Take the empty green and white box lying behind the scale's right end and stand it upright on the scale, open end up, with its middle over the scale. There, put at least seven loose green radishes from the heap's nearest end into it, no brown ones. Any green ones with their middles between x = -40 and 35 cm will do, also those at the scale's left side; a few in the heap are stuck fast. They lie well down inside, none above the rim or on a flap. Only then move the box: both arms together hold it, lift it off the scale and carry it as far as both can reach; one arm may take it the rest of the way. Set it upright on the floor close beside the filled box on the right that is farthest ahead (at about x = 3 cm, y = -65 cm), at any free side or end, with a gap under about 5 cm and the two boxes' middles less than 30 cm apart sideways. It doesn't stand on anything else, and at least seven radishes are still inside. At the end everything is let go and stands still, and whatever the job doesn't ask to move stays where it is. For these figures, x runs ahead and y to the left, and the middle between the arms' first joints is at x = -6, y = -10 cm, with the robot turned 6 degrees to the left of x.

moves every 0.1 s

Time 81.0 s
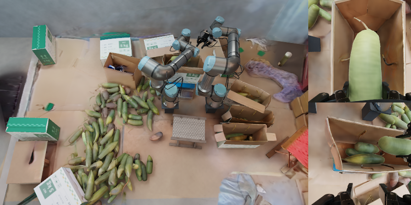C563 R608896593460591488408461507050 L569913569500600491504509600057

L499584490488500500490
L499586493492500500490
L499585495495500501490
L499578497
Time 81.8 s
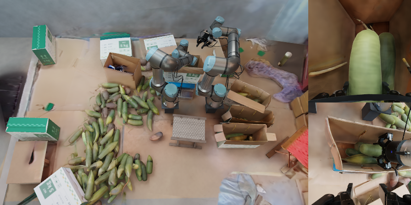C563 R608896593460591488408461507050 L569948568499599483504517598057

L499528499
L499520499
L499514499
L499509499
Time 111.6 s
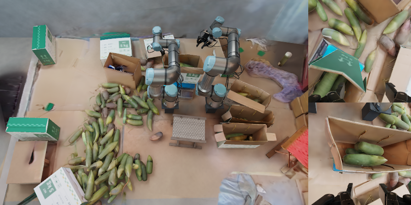C563 R608896593460591488408461507050 L516906584513599510451497587074

L388508469500473499500
L389512464500474499500
L393518458500474499500
L395522453500475499500
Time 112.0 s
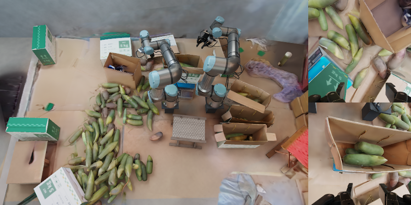C563 R608896593460591488408461507050 L489908577511599513433497574074

L400528447500475499500
L403532442500476499500
L409538436500476498500
L413541432500477498500
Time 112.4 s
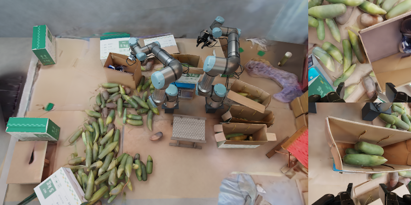C563 R608896593460591488408461507050 L465915564509598515419498559074

L419545428500477498500
L423548425501478499500
L429551421501478499500
L434554418501479499500
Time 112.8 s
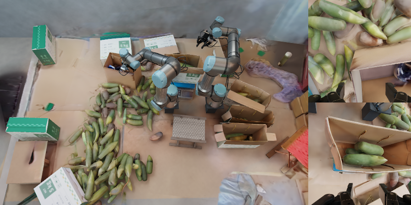C563 R608896593460591488408461507050 L445926547506598517410498543074

L440557415501479499500
L445559414500479499500
L451563413500480499500
L456566413500481499500
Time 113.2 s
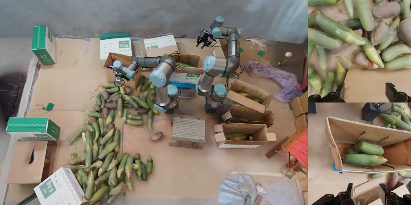C563 R608896593460591488408461507050 L431940527504598518404499526074

L463571414501481499500
L468574414501482499500
L472574418501483499500
L476573421501484499500
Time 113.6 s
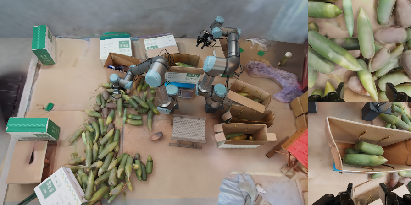C563 R608896593460591488408461507050 L422957507502598519401499511074

L480563433501486499500
L485554444500489499500
L490537461500492500500
L494524476500495500500
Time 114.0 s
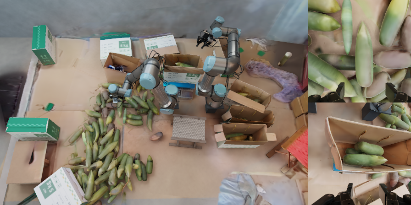C563 R608896593460591488408461507050 L417970493500598520400500502074

L497513486
L498507493
L499504496
L500502498
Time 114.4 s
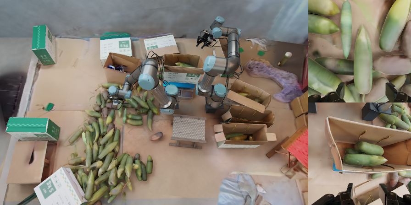C563 R608896593460591488408461507050 L417972491500598520400500500074

hold
hold
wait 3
L501509504505498502491
L502518507509496505491
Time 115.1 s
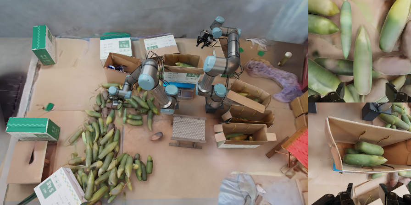C563 R608896593460591488408461507050 L416973491499598521400499499074

L502530510513494506491
L503538512515493508490
L502541514514493507500
L501542515511494506500
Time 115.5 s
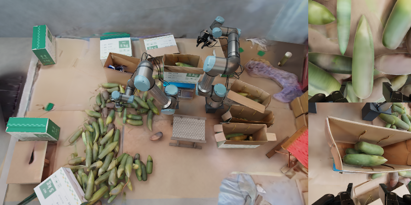C563 R608896593460591488408461507050 L417981494492595532400494494065

L500537513508496504500
L500531511504498502500
L499526509
L499522508
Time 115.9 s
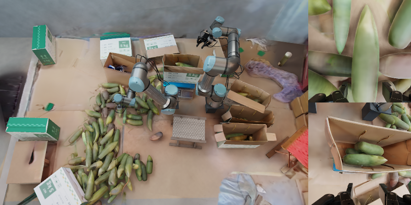C563 R608896593460591488408461507050 L417989496489593536401492491064

L499516507
L499510505
L499505503501500500460
L500503502500500500460
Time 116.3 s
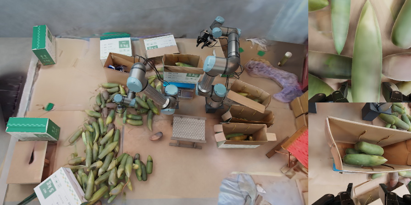C563 R608896593460591488408461507050 L416992498489593536401492491064

L500501501500500500460
hold
L500500500500500500460
L501500500500500500460
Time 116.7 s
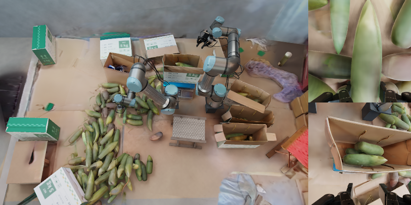C563 R608896593460591488408461507050 L416993498489593536401492491048

L501500500500500500460
L501500500500500500460
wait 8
L502485497
L502469494
L505442493
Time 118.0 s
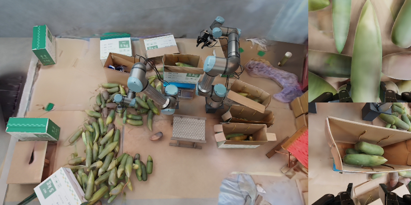C563 R608896593460591488408461507050 L417990497489593536401492491048

L506419492500501500490
L512405509499505500490
L518397525498509499490
L524400549496514499490
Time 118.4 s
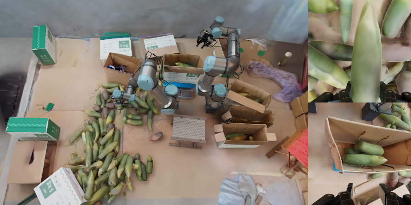C563 R608896593460591488408461507050 L419969499491593536400492494048

L529405567495517499490
L534411580494519499490
L538415587494521499490
L545419589494522500490
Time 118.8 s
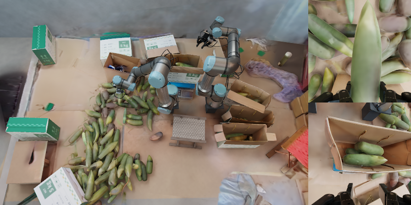C563 R608896593460591488408461507050 L426948517497595532401494510048

L550422589494523500490
L556424588493523500490
L560426587493523501490
L567429584493524501490
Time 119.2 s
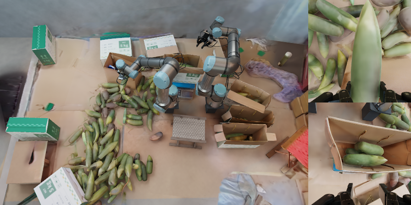C563 R608896593460591488408461507050 L439930539503596527404495529048

L572431581493525502490
L579434577493526502490
L584437574493526502490
L591442569493527503490
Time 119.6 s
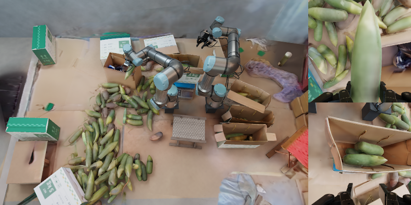C563 R608896593460591488408461507050 L458914558507598520413496549048

L596446565493527503490
L603453560493528504490
L607458555493529505490
L612467549493530505490
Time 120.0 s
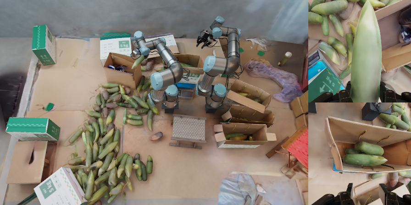C563 R608896593460591488408461507050 L482903573508599512427498568048

L616474544493531506490
L620481537493532506490
L622487531494532506490
L625491521495533506490
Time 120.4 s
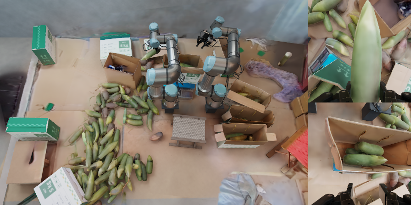C563 R608896593460591488408461507050 L511898583505600504447499585048

L626494512496533506490
L626496497497534505490
L625497484498535505490
L615498471499534503490
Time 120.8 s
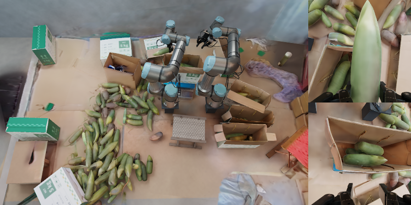C563 R608896593460591488408461507050 L542897584502600500474500596048

L605499461500532502490
L586499461500527501490
L569499463500523501490
L546499473500515501490
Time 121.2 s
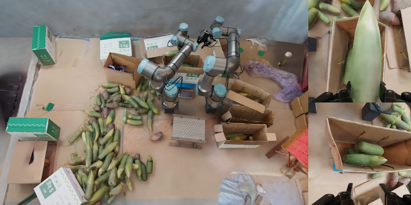C563 R608896593460591488408461507050 L564897575500600500497500600048

L527499482500510500490
L514499490500505500490
L506499495
L502500497
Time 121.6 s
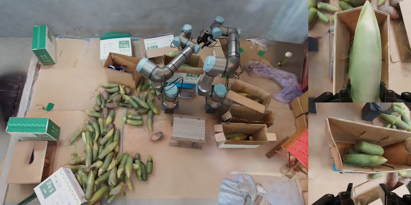C563 R608896593460591488408461507050 L570897572500600500503500600048

L500500498
hold
hold
hold
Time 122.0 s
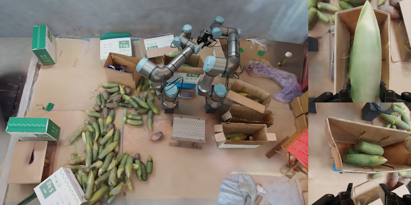C563 R608896593460591488408461507050 L570897571500600500504500600048

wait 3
L499513496495500500490
L499527492489500500490
L499545486482500501490
L499558482477500501490
L499567480474500501490
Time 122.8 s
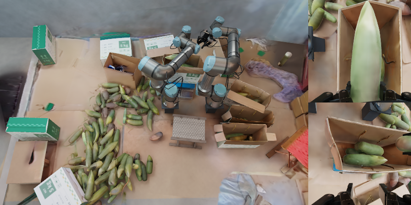C563 R608896593460591488408461507050 L569906569500599487504513599048

L499571480474500501490
L499572484479500500490
L500572488485500500490
L500566492490500500490
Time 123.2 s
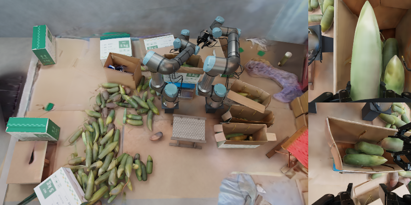C563 R608896593460591488408461507050 L569923565499595469503531595048

L500560495495500500490
L500548497
L500538499
L500530500
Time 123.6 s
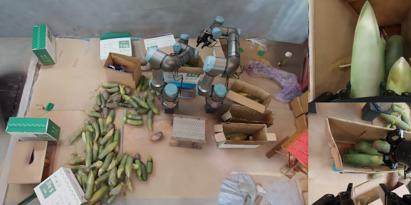C563 R608896593460591488408461507050 L569935564499594466503534594048

L500525500
L500518500
L500512500
L501507500
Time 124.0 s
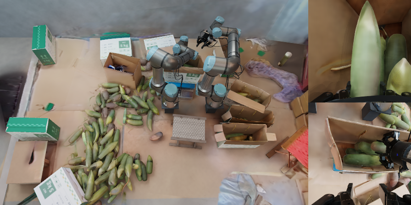C563 R608896593460591488408461507050 L569940564499594466503534594048

L501504500
hold
hold
hold
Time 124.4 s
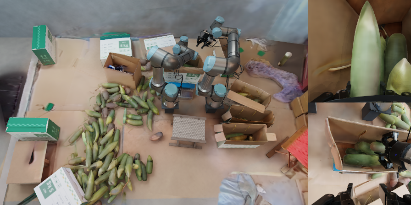C563 R608896593460591488408461507050 L569941564499594466503534594048

hold
hold
L500499500500500500514
L500499500500500500510
L500499500500500500510
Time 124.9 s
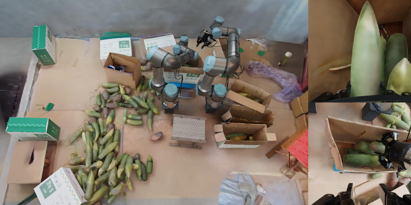C563 R608896593460591488408461507050 L569941564499594466503534594048

L500499501500500500510
L500499501500500500510
hold
hold
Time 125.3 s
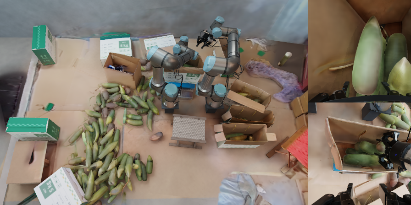C563 R608896593460591488408461507050 L569941564499594466503534594058

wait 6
L500485500
L500469500
L500445503502500499500
L501426505504500497500
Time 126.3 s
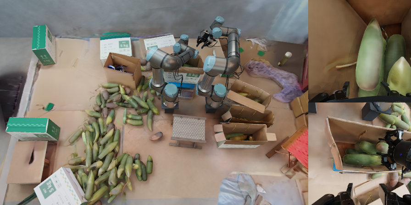C563 R608896593460591488408461507050 L569935564499594466503534594058

L501416513513499492500
L502411519521497487500
L502421521524497486500
L502432521525497486500
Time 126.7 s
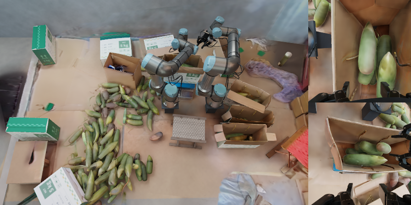C563 R608896593460591488408461507050 L570915568508598479504520598058

L501452516518498490500
L501469510512498493500
L500483506507499496500
L500491503504499498500
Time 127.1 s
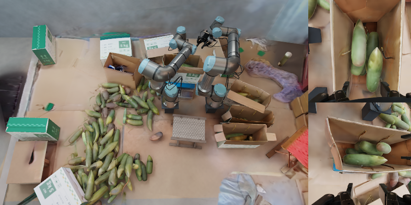C563 R608896593460591488408461507050 L570906571515599491504508600058

L500495501
L500498500
hold
hold
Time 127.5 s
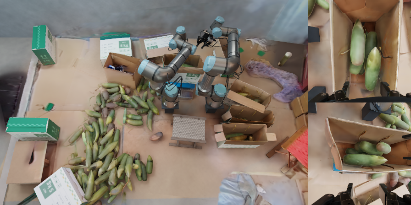C563 R608896593460591488408461507050 L570905571516599493503506600058

hold
hold
hold
L485500505499496500515
L470500510499491500515
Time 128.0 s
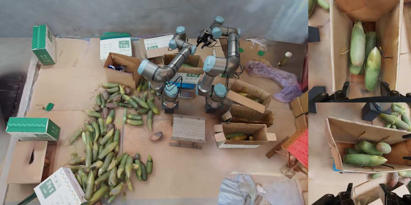C563 R608896593460591488408461507050 L569905572515599493502506600058

L444500518499483500515
L425500524500477500515
L407500525500472500506
L396500523500470500500
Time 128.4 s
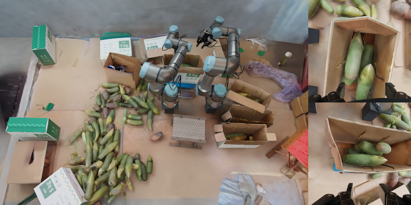C563 R608896593460591488408461507050 L553905577516599495485507599073

L389499516500470501500
L384499508499471501500
L383500498499473501500
L382501489499474502500
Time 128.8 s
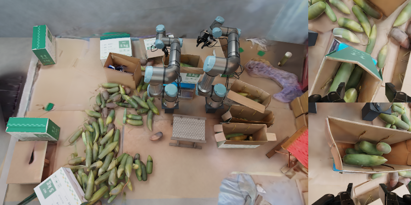C563 R608896593460591488408461507050 L526905580516599499462507592073

L384504478498476502500
L386506469498478502500
L389510459497480502500
L392512452497481502500
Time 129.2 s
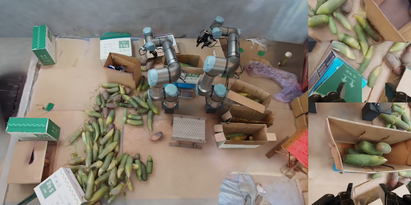C563 R608896593460591488408461507050 L498907574515599501445508583073

L398517443497481501500
L403520435497482501500
L410525427497482501500
L416529421497482501500
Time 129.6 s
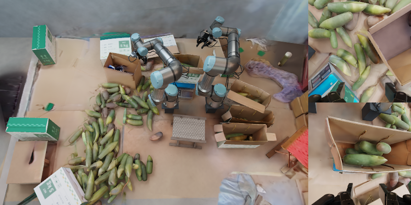C563 R608896593460591488408461507050 L474911560513599500433509573073

L425534414497483501500
L432537410497483501500
L443540404497483500500
L452543401497483500500
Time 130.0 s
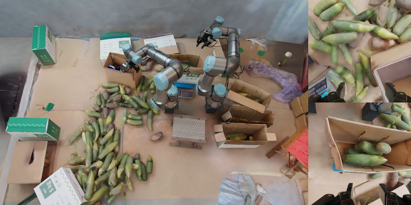C563 R608896593460591488408461507050 L456920539512599500423510563073

L463546397496483500500
L471548396496483500500
L483551395496483500500
L493554395497484499500
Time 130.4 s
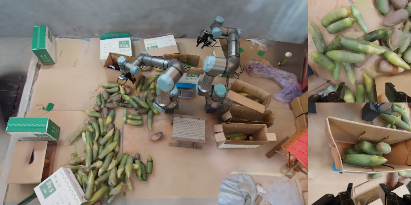C563 R608896593460591488408461507050 L448931515512599498415512551073

L505556396497484499500
L515558398497484499500
L527561403497484499500
L536564408497484499500
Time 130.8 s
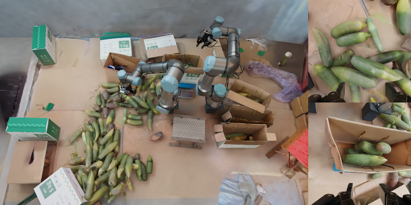C563 R608896593460591488408461507050 L450945490513599498409513538073

L550567420498485498500
L561570430498485498500
L571571442498486498500
L578572451498487498500
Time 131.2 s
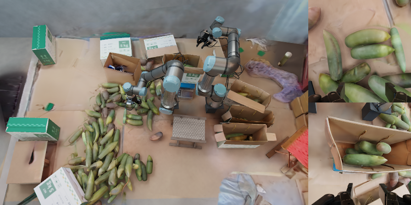C563 R608896593460591488408461507050 L463962472515599498405515526073

L579570458498487498500
L579568463498488498500
L568558470499490499500
L558548475499491499500
